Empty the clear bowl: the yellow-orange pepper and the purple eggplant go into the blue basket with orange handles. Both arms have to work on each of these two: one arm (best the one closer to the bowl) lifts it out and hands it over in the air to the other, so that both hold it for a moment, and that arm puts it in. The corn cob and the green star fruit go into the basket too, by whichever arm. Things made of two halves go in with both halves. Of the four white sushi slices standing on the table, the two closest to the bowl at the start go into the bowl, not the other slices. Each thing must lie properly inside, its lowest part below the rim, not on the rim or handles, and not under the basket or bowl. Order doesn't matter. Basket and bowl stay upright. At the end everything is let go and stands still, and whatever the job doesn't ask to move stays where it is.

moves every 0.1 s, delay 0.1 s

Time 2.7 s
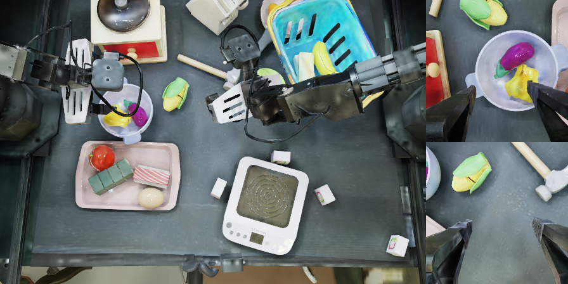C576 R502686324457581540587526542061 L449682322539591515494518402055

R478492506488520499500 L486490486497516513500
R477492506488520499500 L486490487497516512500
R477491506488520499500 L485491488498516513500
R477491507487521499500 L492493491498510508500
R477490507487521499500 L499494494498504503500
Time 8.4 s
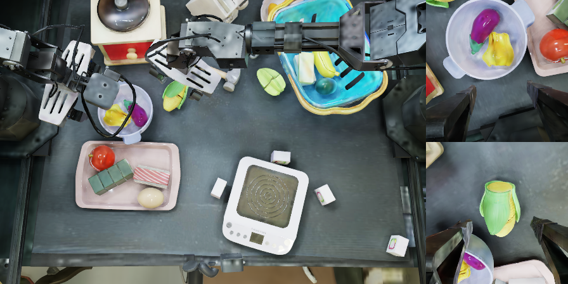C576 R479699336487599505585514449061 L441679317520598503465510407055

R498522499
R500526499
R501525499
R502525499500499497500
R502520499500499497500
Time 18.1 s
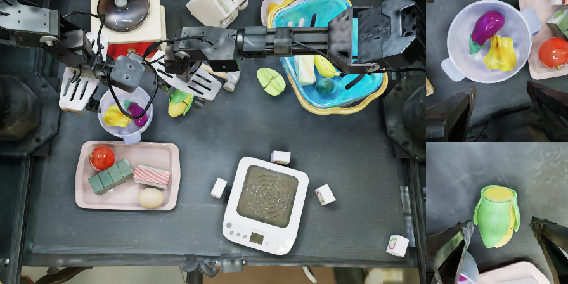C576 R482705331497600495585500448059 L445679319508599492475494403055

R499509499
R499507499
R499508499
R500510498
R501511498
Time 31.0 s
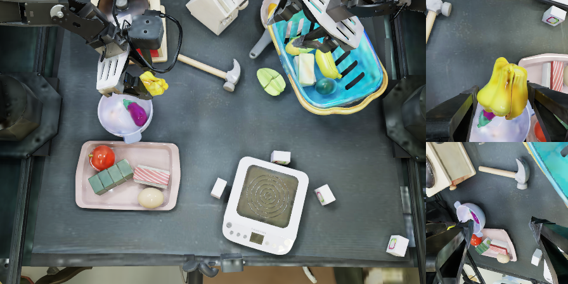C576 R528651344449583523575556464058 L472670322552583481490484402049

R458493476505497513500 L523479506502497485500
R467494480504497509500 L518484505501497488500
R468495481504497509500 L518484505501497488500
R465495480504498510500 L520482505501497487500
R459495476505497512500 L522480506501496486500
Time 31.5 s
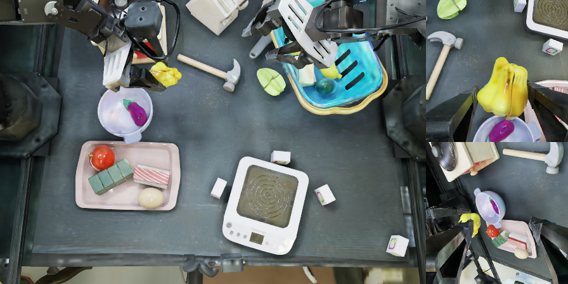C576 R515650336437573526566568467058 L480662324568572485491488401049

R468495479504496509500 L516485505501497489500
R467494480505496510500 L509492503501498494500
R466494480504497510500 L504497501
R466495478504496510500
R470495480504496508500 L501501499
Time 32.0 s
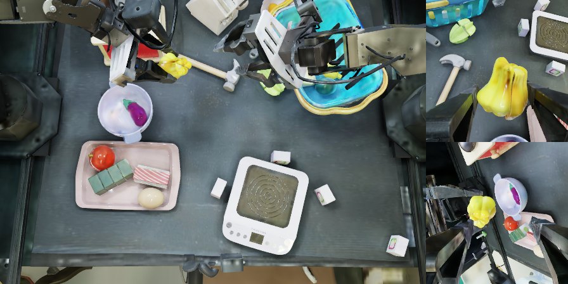C576 R503650329427563528556578472058 L483659326574566488493490401049

R479494486504497506500 L501501499
R482496491503498504500 L501501499
R483498495502498503500 L501501498
R483499495501498503500 L501501498
R484499495501499503500 L501501498
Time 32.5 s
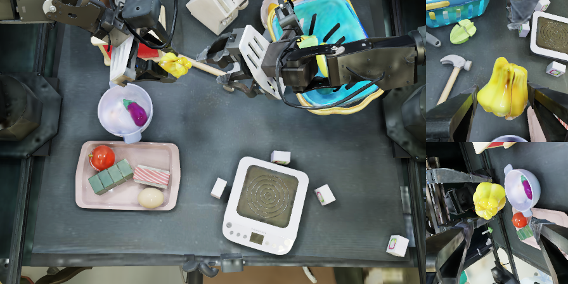C576 R497651326424559528553581475058 L483659326575566488493490401049

R486499497 L501502498
R487498496 L501502498
R488497496 L501501498
R488497496501498503500 L500502498
R489497496500498503500 L500501498
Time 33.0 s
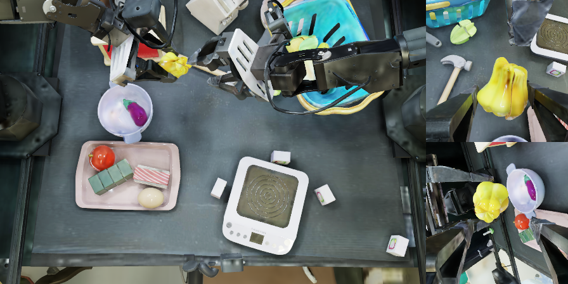C576 R493652326423557529552582475058 L483659326575566488493490401049

R492494497 L500502498
R494495497 L500502498
R495494498 L500502498
R495494499 L500501498
R495494499 L501501498
R495494498 L500502498
R496494499 L500502498
R496494499 L500502498
R496494499 L500502498
R496495499 L500502498
R496494499 L501501498
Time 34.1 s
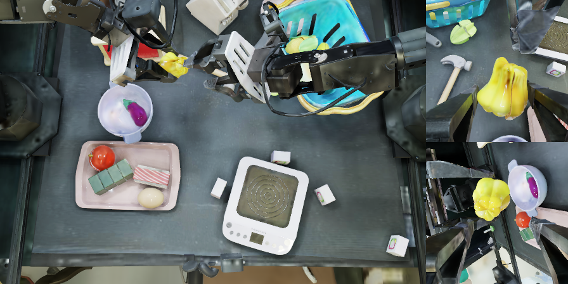C576 R491652325422557528551582476058 L483659326575565488493490401049

R497495499 L501501498
R497496499
R497496499
R497496498
R497496498
R497496499
R497497498
R497496499
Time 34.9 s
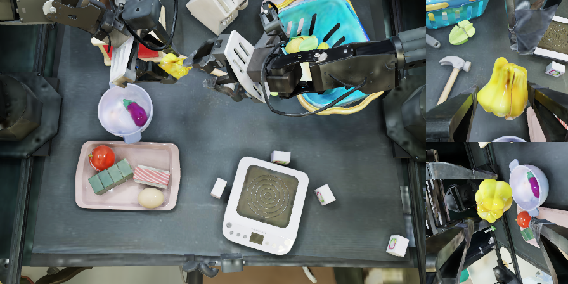C576 R491652325422556528551583476058 L484659325575565488493490401049

R498497498
R498498499
R498498499
R498498499
hold
R499498499
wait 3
R495500503500499493500
R491500508499499486500
R488505511498501488500
R487510510497502494500
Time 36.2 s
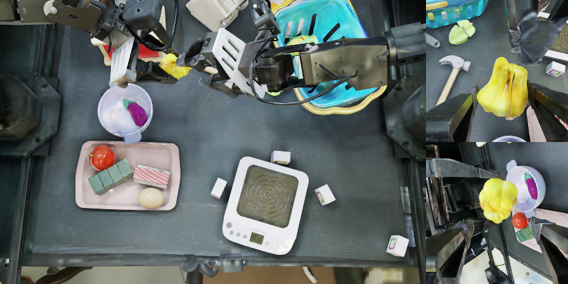C576 R488652326427563527559578479058 L484659325575566488493490401049

R487512506498501498500
R488509505
R490507505
R491505504
R492504504
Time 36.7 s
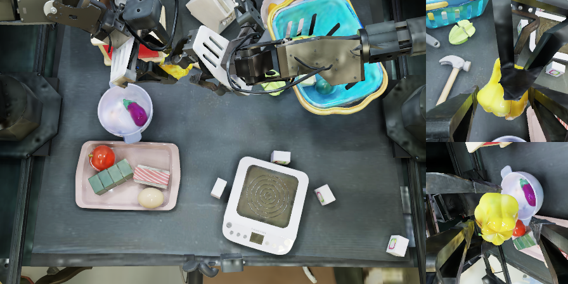C576 R483657328430566527562575476058 L484659325575566488493490401049

R493504503
R494503504
R494504504
R495503503
R497502503500500500494
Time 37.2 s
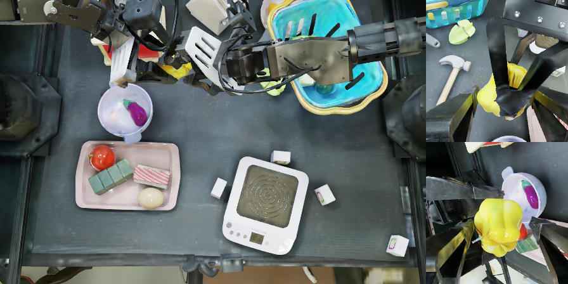C576 R480659329430566527562575476058 L484659325575566488493490401049

R499500502500500500494
R500499502500500500488
R501500502500500500488
R501501501500500500488
R501501501500500500488
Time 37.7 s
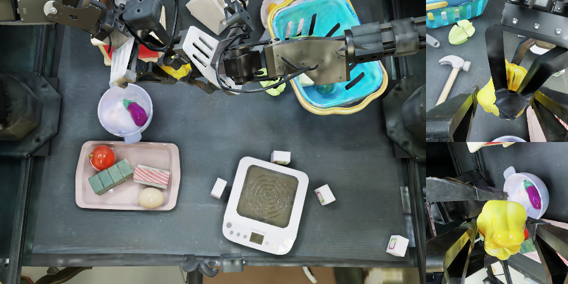C576 R479659329429566526561575476048 L484659325574566488493490401049

R502501502500500499488
R502501502500500499494
R502502502500500500494
R501501502500501500494
R502501502500501500504
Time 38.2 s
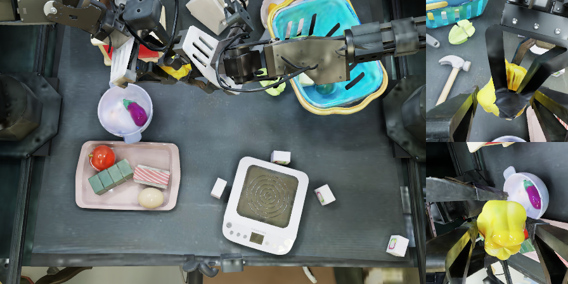C576 R479659329429566526561575476047 L484659325574566488493490401049

R502502502
R502502501
R502502501
R502502502
R502501502
R502502502
R502501502
R502501502
R502501501
R502502501
R502502502
R502501501
R502501501
R502501502
R502501501
R502501501
R502501501
R502501502
R502501502
R502501501
R502501501
R502501502
R502501501
R502501501 L499500500500500500514
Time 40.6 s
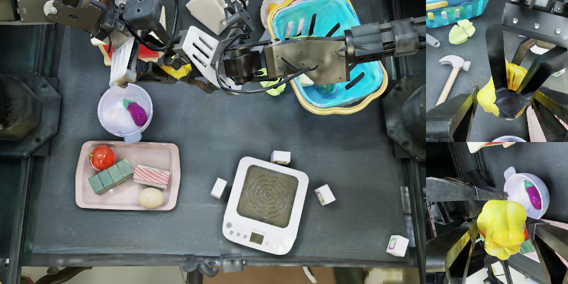C576 R479659329429565527561576476047 L484659325574566488493490401049

L499500500500500500513
L500500501500500500509
R499498499
R499497499
R498497499
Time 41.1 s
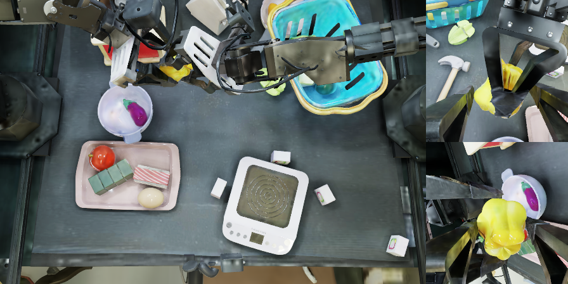C576 R480660330430566527562575476047 L484659325575565488493489401059

R514498499500499498500 L488497502502503502500
R529499499499498496500 L477492504504504503500
R538499499499498495500 L470489504504505503500
R540499500498497494500 L474499502505507505496
R541501499498496491500 L478511500507509507500
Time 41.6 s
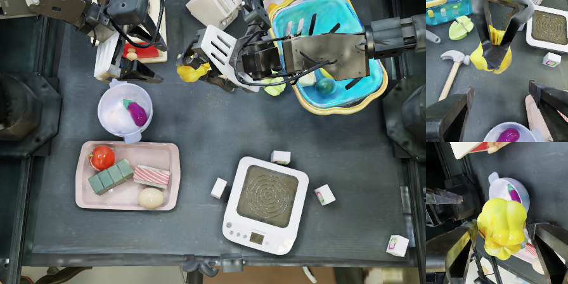C576 R490661330433570525566571477047 L477656326573567487488493401059

R541502500498495490500 L481517498508510508500
R541503501497496489500 L482518498508510508500
R541505501497496488500 L482520498508510508500
R540505500497496488500 L483520499507510508500
R541506499497495488500 L483520498507510508494
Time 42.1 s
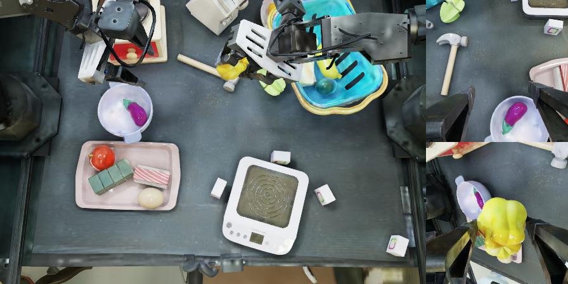C576 R509663332446582519580557481047 L469662326563577485473503404057

R541506500497495488500 L482520498508510509494
R540506500497496488500 L483520497508510509495
R541506500497496488500 L483521496508511508495
R541507500497496487500 L483521495507511508500
R540507500497495488500 L483520496507511509500
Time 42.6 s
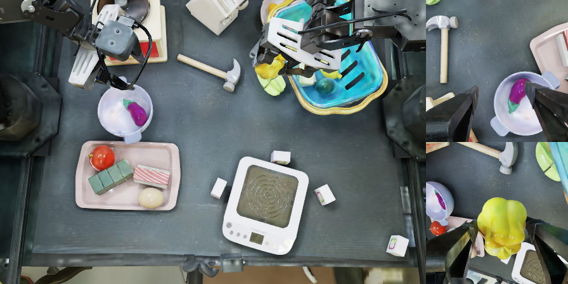C576 R528665333461591513590540486047 L462669326552584487459511410048

R540507501498495487500 L483520496508511509500
R541507501498496487500 L482521495508511509500
R540508500497496487500 L483522495508511509500
R541508500497495487500 L482522496508511509500
R541508501497495487500 L482522496507511509500
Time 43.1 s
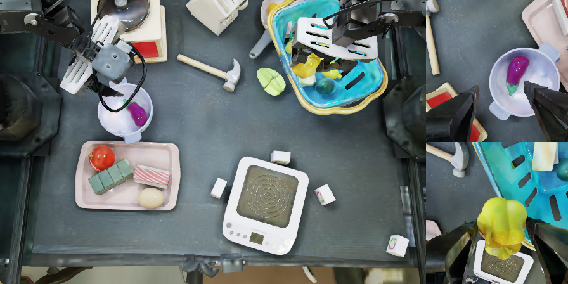C576 R544668334476597509597524491047 L457674325543590490446516417048

R541508501498496487500 L482521497507511509500
R534512500498497489500 L481524497508512510500
R527517500498497491500 L482525496509512510500
R520518500498498493500 L483524496508511509500
R511513500499499495500 L488517497505507506500
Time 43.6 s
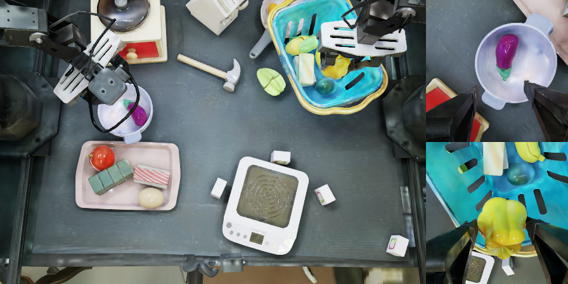C576 R559672335491599506600509497047 L451682324531595495432519429048

R504507499499499497500 L493516498502504504500
R501504498 L496517498502502503500
R499503498 L496517498501502503500
R499503499 L497515498501502503500
R499503499 L496515498501502503500
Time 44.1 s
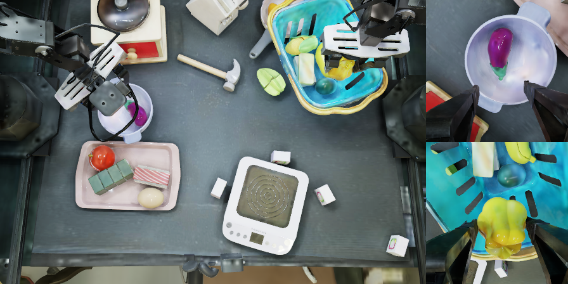C576 R562674335493600505600507498047 L449687324528596497428519433048

R499504498 L496514498501502503500
R499503499 L496514498501502503500
R499503499 L496513498501502503500
R499503499 L496510497501501503500
R498503499 L496507498
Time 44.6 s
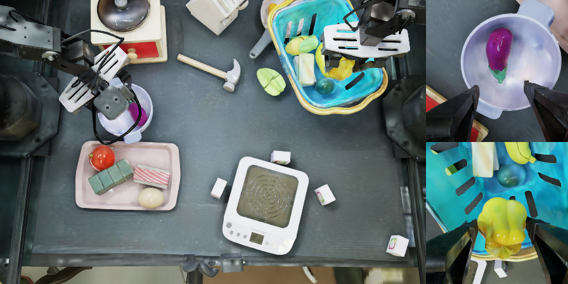C576 R562674335493600505600507498047 L450691324527596498427519434048

R499503499 L496506498
R498503499 L496506499
R498503499 L496505498
R498503499 L496505498
R498503498 L496505498
R498503499 L496505499
R499502499 L496505499
R499502499 L496505499
R498502499 L496505499
R498502499 L496505499
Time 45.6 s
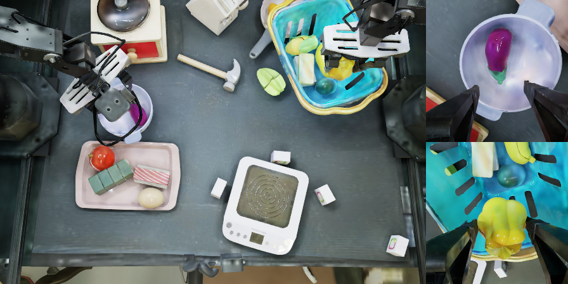C576 R562674335494600505600507498047 L450691324526596498426519435048

R499502499 L496504499
R499503498 L498502499
R499502499 L498501499
R498502499
R498502499
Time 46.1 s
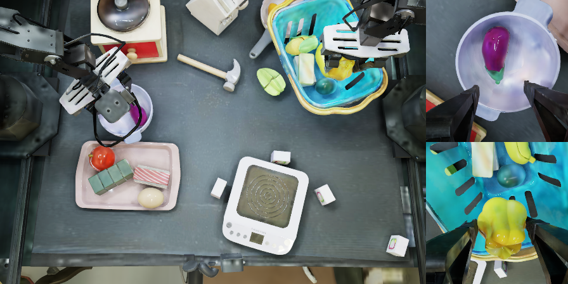C576 R562674335494600505600507498047 L449692324525597498426518435048

R498502499
R499502499
R498502499
R499502499
R498502499
R498502499
R498502499
R498502499
R498502499
R498502499 L503508501
R498502499 L505516501
R499517498 L505520501
R500532497 L505521500
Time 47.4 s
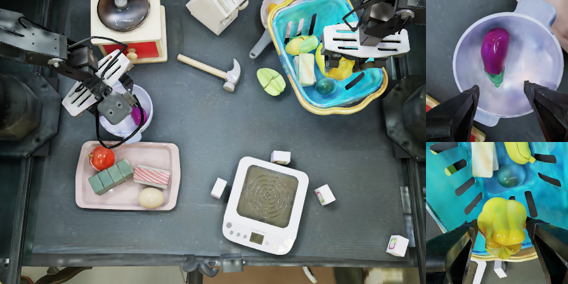C576 R562675335493600505600507498047 L450696324525597498426518435048

R500531497 L503515500
R499534498 L503515500
R499538498 L504517499
R500533498 L503515499
R500529498 L502513499
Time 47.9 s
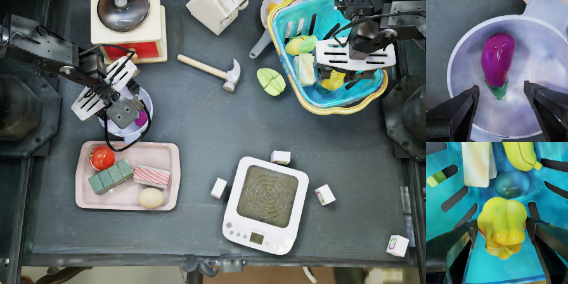C576 R562689335493600505600507498047 L452703324525597498427518434048

R500529498 L502513499
R500527498 L502514499
R501523498 L502514499
R501515497 L501509499
R502511497 L500505499
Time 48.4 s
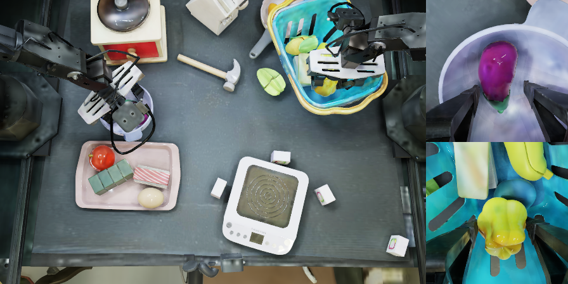C576 R560696335491599506600509498047 L453706323526597498427518434047

R505510496499501497514 L497505499500501501494
R506509496499501497511 L497504500500501501494
R505507496499500497506 L497503500501501501488
R501504497 L497504501501501502488
R501503497 L498503501501501501488
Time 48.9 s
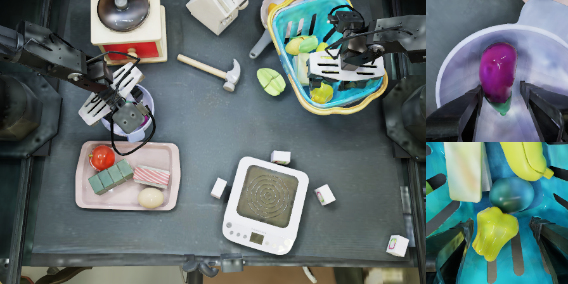C576 R562698335493600505600507497057 L453707323526597498426518435034

R501504497 L498503502500500501488
R501503497 L499503502500500501488
R501503497 L499502502500500501488
R501503497 L499502502500500501488
R501503497 L498503502500500501488
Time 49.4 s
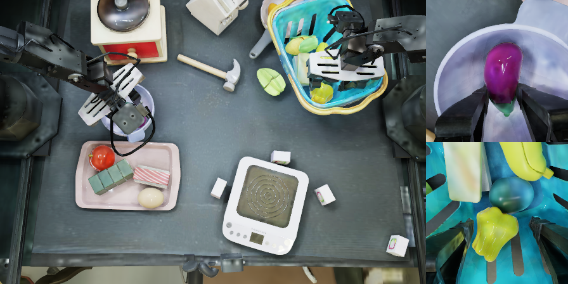C576 R562699335493600505600507497057 L453707323525597498426518435025

R501503497 L498503502500500501494
R500503497 L499502502500500501494
R500478498 L499479502500500501494
R502454498 L499455502500500501504
R492437498500499504500 L514439505503500496500
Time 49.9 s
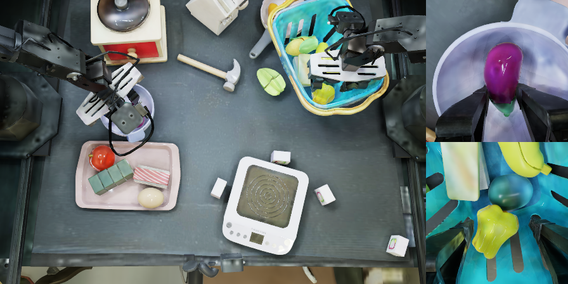C576 R563696334495600505600505498057 L452704322524597498425516436025

R482434497501497507500 L527437507506500491500
R470448495501494511500 L537453508508501488500
R464462494502492513500 L542468507508502487500
R461471494502492514500 L544477508509502486500
R470479497501495510500 L533485506506501490500
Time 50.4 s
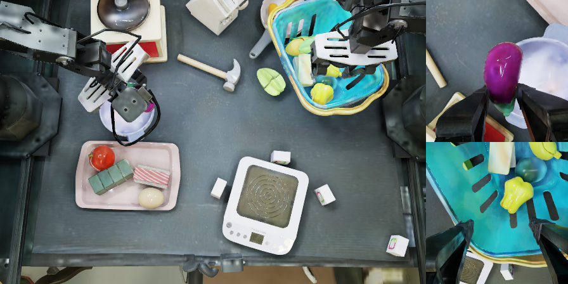C576 R553674332483598505598517505057 L464684326537593507429533438025

R469481496501494510500 L534485506506502490500
R465479496501494512500 L538484507507502489500
R459477494502492514500 L544481507509502486500
R469482496501494511500 L533485505506501490500
R469482496501494511500 L534484505506502490500
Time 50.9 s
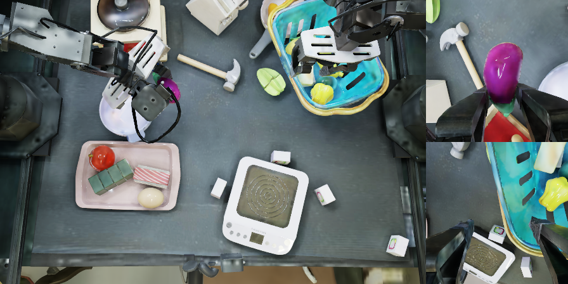C576 R542668330470595505595529513057 L476681329548586515433547443025

R465479496502493512500 L538483507507502488500
R459475494502492514500 L545481507509502486500
R469480495501494511500 L534484504507502490500
R468480496501495511500 L534483504507502490500
R467480496501494512500 L536482505507502489500
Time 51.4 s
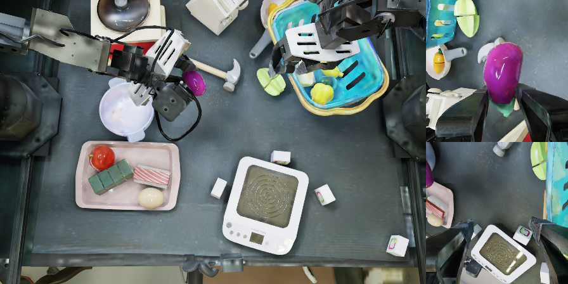C576 R530662328457590503588542522057 L489677331559577523440561449025

R466480495502494512500 L536482505507502488500
R470481496501495511500 L532484503506503489500
R478484497501496508500 L523487502505502493500
R481490498501497506500 L515489500503502495500
R482494499501498505500 L509491500501501497500
